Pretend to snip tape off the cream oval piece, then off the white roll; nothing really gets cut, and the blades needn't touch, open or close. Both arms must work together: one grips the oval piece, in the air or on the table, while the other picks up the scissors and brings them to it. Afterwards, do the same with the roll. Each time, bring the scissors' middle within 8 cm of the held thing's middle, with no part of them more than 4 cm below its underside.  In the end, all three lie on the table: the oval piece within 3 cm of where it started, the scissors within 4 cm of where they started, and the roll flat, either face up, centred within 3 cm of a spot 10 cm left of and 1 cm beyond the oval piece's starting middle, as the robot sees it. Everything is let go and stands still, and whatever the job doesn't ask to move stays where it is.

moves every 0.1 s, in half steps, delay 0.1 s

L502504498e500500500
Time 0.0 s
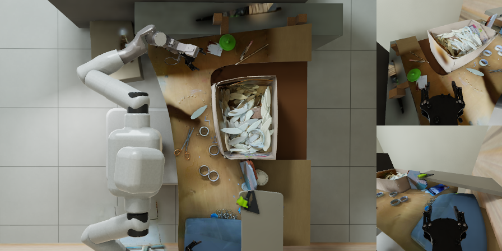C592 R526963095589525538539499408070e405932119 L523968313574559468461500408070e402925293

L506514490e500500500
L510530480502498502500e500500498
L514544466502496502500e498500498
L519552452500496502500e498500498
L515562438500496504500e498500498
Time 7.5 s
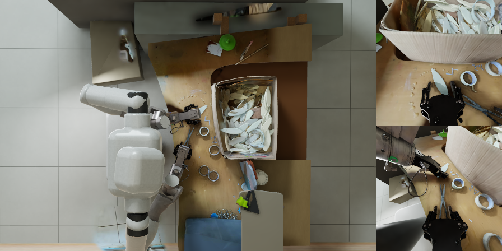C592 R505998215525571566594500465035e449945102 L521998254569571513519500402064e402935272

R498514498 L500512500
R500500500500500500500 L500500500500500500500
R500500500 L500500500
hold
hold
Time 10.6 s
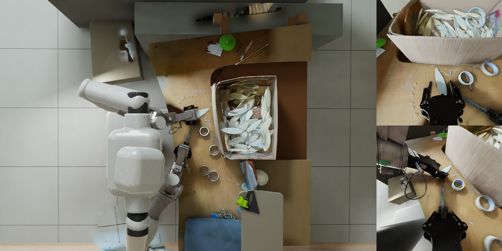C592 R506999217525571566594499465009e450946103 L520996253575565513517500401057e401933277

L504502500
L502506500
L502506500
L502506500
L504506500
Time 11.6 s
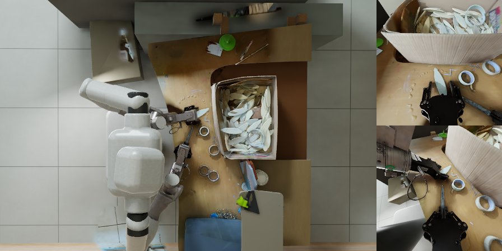C592 R506999217525571566594499465009e450946103 L521998252576564512516500401057e402933278

hold
hold
hold
L500500500500500500477
L500500500500500498477
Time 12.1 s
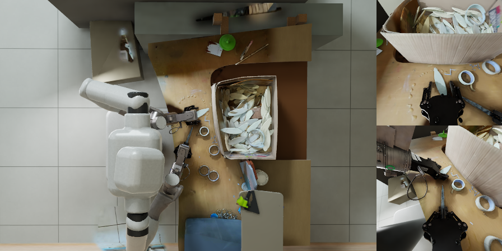C592 R506999217525571566594499465009e450946103 L521998252575565512516500401053e402934278

L500500500500500498486
hold
hold
hold
hold
L500502500500500500483
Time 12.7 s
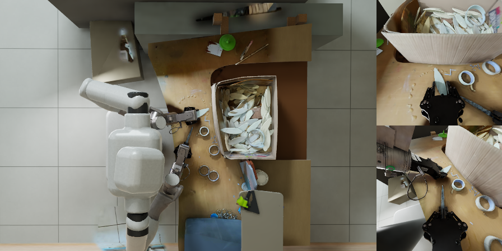C592 R506999217525571566594499465009e450946103 L521998253576564512516500401036e402933278

L500502500500500500483
L500502500500500500487
L500502500500500502487
L500502500500500502487
hold
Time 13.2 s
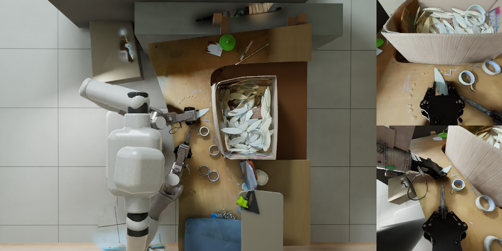C592 R506999217525571566594499465009e450946103 L521998253576564512516500401032e402934278

hold
hold
R520472494
R542446488
R564440507504498496491
R568454525504494496491
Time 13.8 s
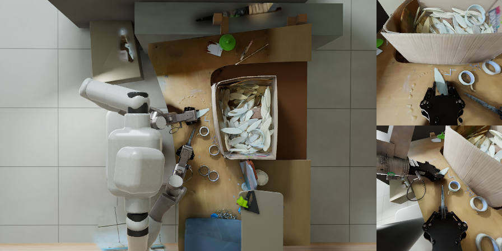C592 R510993216523571566594500466009e453947103 L521998253576564512516500401032e402934278

R552470525502494496491
R546478536502490496491
R537484554504484498491
R535484548504488496491
R527488550504488498491
